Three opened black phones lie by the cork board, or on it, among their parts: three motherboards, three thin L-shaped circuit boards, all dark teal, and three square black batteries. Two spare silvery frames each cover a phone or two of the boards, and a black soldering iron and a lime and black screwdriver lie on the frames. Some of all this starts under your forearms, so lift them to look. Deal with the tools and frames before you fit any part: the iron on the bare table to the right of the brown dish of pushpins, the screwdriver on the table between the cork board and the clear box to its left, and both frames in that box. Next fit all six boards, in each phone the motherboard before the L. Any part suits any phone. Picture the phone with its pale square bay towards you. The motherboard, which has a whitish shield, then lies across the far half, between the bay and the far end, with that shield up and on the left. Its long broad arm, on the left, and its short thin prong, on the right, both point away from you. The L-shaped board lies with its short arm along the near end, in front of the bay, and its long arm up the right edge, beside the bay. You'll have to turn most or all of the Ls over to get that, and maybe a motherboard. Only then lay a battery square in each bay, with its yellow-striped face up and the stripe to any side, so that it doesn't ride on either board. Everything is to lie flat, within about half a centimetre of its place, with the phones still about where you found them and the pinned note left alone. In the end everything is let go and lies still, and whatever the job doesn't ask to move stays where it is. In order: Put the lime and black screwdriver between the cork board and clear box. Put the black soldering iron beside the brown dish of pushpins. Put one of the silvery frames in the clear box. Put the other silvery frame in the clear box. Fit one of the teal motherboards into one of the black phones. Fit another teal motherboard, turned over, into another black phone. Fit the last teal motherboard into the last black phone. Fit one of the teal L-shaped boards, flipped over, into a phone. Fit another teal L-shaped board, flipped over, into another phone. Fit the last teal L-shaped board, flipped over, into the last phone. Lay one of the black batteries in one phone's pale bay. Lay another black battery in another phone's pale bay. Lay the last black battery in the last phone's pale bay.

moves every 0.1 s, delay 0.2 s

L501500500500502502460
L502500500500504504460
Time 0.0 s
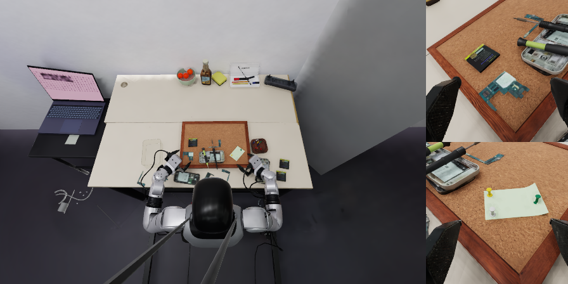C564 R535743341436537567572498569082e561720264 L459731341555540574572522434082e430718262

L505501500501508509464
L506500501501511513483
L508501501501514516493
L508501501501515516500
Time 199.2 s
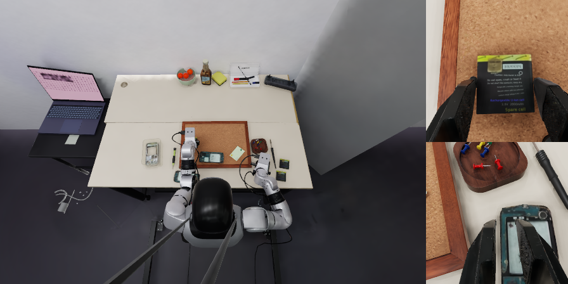C564 R560743339521566572596499473018e568713266 L466743368499579561600499502051e467709301

L499495503
L499496503
L500497502
hold
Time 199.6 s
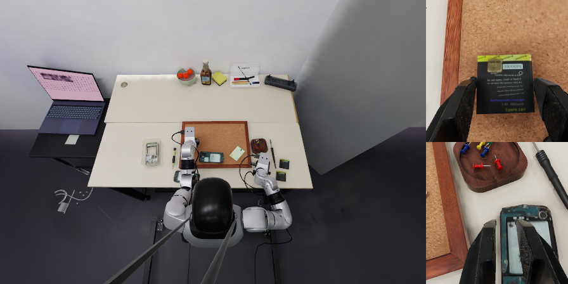C564 R560743339521566572596499473018e568713266 L465742369499578562600500503051e467709301

hold
hold
R507499499499500500540 L500500498500502500490
R513499498498500501540 L499500496500505500490
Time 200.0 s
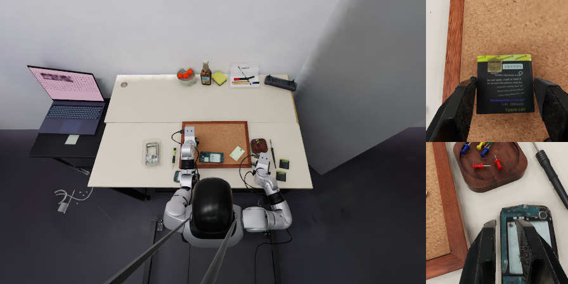C564 R560743339521566572596499473018e569712265 L465741369499578563600500503051e467709301

R526498497496499501531 L498500493500511499490
R535498495495499502512 L499501490499515499490
R531497496496500502500 L502501491499514499490
R531499496496500502500 L506500490499515498490
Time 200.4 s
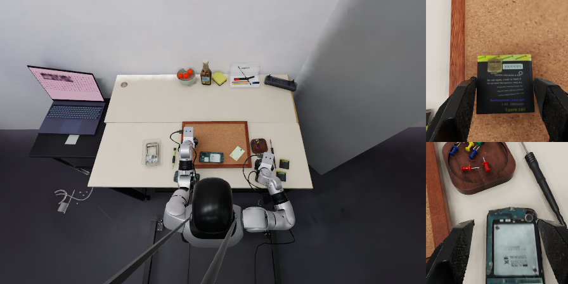C564 R567742338521568570597498474061e571708265 L463741368504577563600501493051e463710301

R535500496495499502500 L504501489499515498490
R540501495495499501500 L501501489499515498490
R541503495495500502500 L503501488498517498490
R543505495495500502500 L503501487498519498490
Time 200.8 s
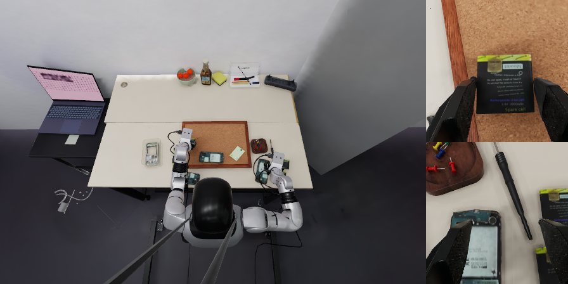C564 R578742336517573566597499476062e575702263 L463740365514578562597502476051e454711299

R537505496496500501500 L501501489499515498490
R528504497497500500500 L502501488499517497490
R522505497497500500500 L502499487499519497490
R516502498 L497498486499521498490
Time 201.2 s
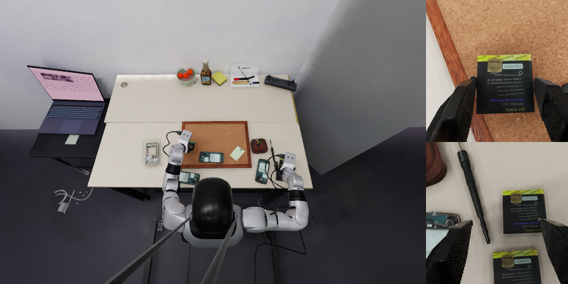C564 R590744334514577563597502477062e577697264 L463740361528578555589501453051e444710297

R511501498 L500499485499523497490
R505500499 L499499484499523497490
R505498500 L497500482499522497490
R504498500 L496501478499522497490
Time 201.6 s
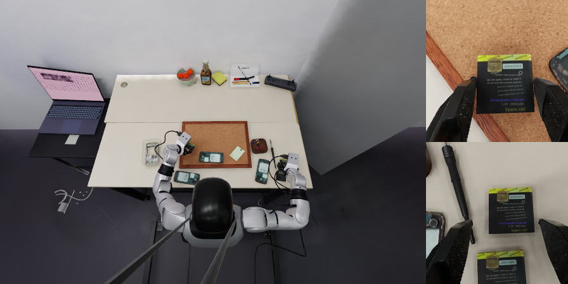C564 R592745334514578561597502477062e577696265 L462739357541579546574501433051e437707294

R504498500 L495502475499521496490
R503499500 L495502472499521496490
R503499500 L495502471500521497490
L494501471501521497490
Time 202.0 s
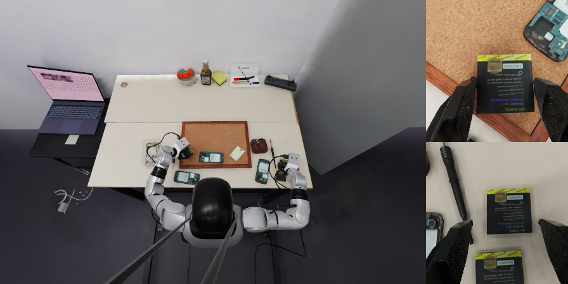C564 R593744334514578561597501476062e577696265 L461741348553579531552498415051e431705290

L495499471501522497490
L494499471502522497490
L493500471501521497490
L492500472501519497490
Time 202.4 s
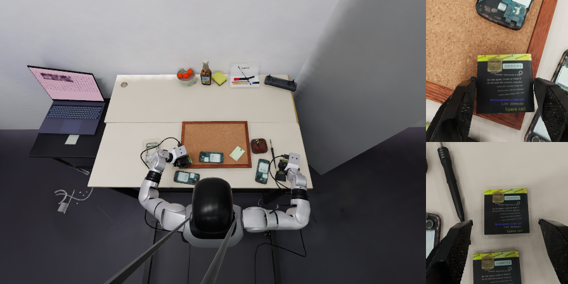C564 R593744334515578561597500476062e577696265 L459743337560579514526497403051e426704285

L493499476501517497490e490490491
L493498482501512497490e491489493
L494499485500509497490
L497498489501507496490
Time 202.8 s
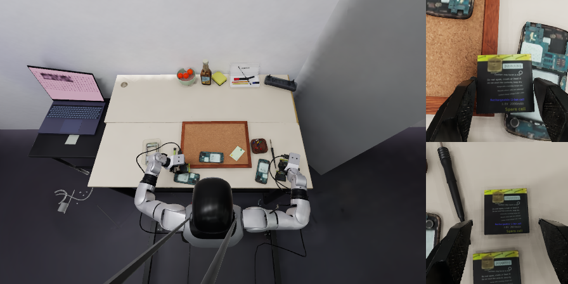C564 R593744334515578561597500476062e577696265 L457744327561579498501497400051e424703282

L494498491501506497490
L494497493501504498490
L494497494501503498490e495490498
L494497497e494488498
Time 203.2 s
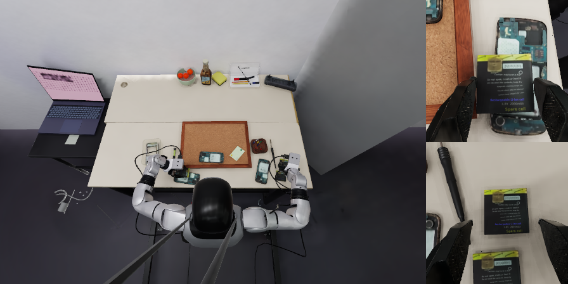C564 R593744334515578561597500476062e577696265 L457745322562578491489497401051e422701281

L495497497500500498490
L497498497500501497490
L496497498
L496496501
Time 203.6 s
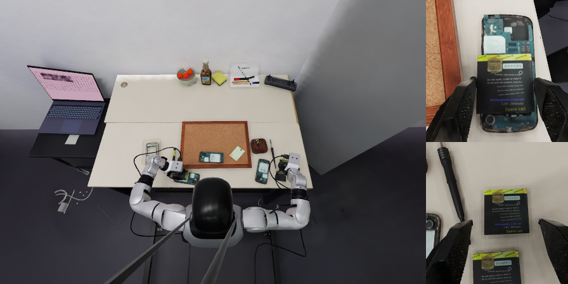C564 R593744334515577561597500476062e577696265 L457745319561578486483496402051e421699281

L496495503501497498490
L497495504501497498490
L497496504501497498490
L496496504501497498490
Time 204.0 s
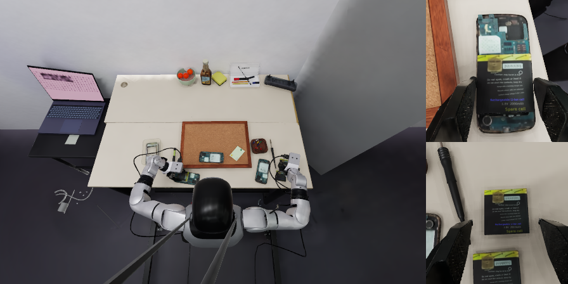C564 R593744334515577562597500476062e577696265 L456745319561578485481496402051e421699280

L497498502
L499499501
Le498495500
Le499495501
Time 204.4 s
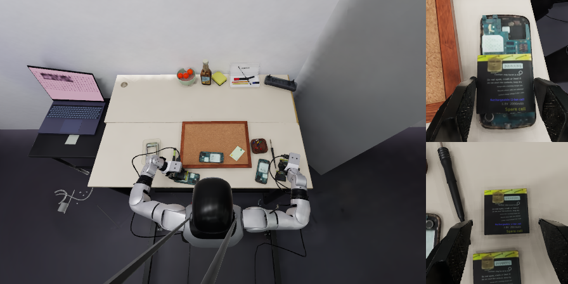C564 R593744334515577562597500476062e577696265 L455744320563577487483497401051e421698280

hold
hold
hold
hold
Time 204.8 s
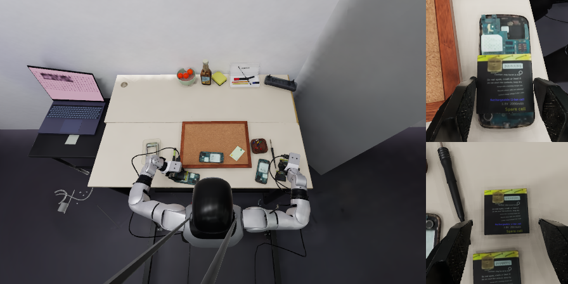C564 R593744334515577562597500476062e577696265 L455744319563577487483497401051e421698280

L501502500
L501504501501500501490
L501507501
L501509500
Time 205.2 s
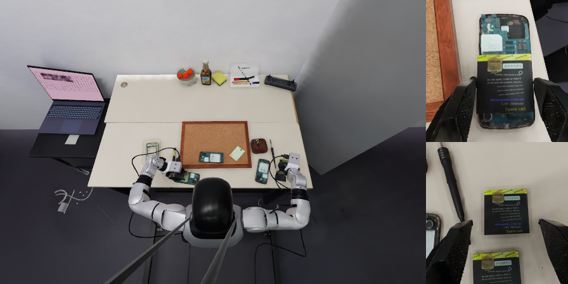C564 R593744334515577562597500476062e577696265 L455745319563577487484497401051e421698280

L500510499500500502490
L499509499e500497503
L499509499e500497503
L500507498
